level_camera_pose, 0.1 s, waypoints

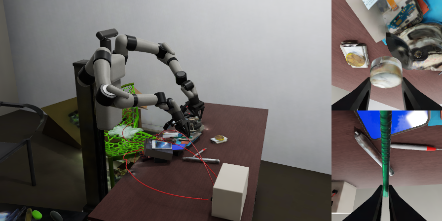R 114 705 1561, 46 84 -30, 54 1 84, 8. L 186 681 1780, 27 95 16, -51 0 86, 39. Camera 823, 0 34 94, 100 0 0
R528676640546584470554501584008 L546670695527595516449500586039

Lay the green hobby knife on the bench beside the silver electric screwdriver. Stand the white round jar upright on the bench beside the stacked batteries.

R530676637544585471555500584000 L550670690525595518445499583000
